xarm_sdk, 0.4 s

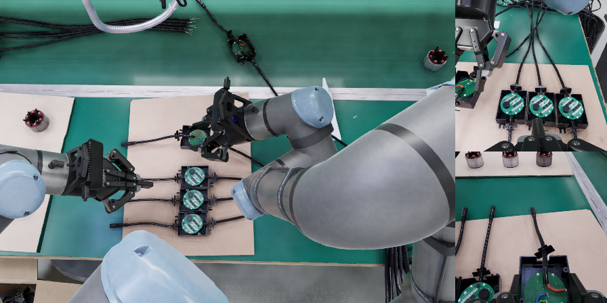R 439 93 67, 5 76 -64, 100 -7 0, 52. L 311 185 120, 7 -76 -64, -100 -9 0, 0. Camera 78 -7 973, 34 3 -94, 2 -100 -2
right.set_servo_cartesian([438.5, 92.7, 66.8, -179.7, -49.9, 85.5])
right.set_gripper_position(508)
left.set_servo_cartesian([311.0, 184.7, 120.3, -179.9, -50.0, -84.6])
left.set_gripper_position(3)

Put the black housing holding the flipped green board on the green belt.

right.set_servo_cartesian([437.6, 92.3, 72.1, -179.7, -49.9, 85.5])
right.set_gripper_position(121)
left.set_servo_cartesian([310.8, 184.5, 120.2, -179.9, -50.0, -84.7])
left.set_gripper_position(0)
